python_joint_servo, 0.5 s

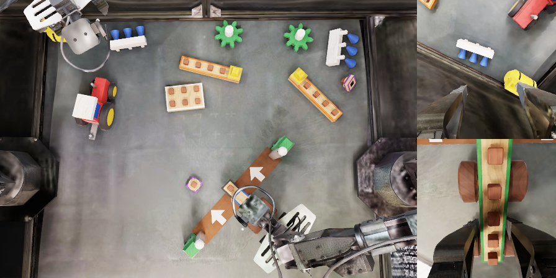R joints 22 5 30 -1 55 67, -120 -161 55, 1 1 -100, 73 -68 0, 31. L joints 55 2 2 -1 80 113, 322 243 196, 4 -5 -100, -51 86 -7, 64. Camera -6 -8 861, 12 1 -99, 0 -100 -1
right.servo_j([0.388, 0.080, 0.516, -0.017, 0.968, 1.163])
right.gripper.move(0.031)
left.servo_j([0.965, 0.041, 0.043, -0.011, 1.402, 1.975])
left.gripper.move(0.064)

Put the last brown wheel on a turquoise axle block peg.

right.servo_j([0.389, 0.080, 0.510, -0.016, 0.975, 1.156])
right.gripper.move(0.047)
left.servo_j([0.959, -0.182, 0.276, -0.009, 1.393, 1.974])
left.gripper.move(0.065)
